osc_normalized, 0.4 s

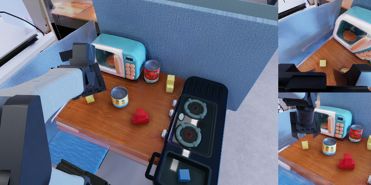R 313 157 76, 47 47 -75, 71 -70 0, 64. Camera 11 -168 592, 57 24 -79, 39 -92 0

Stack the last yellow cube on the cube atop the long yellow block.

[-0.001, 0.018, -0.070, 0.000, 0.000, 0.000, -0.72]
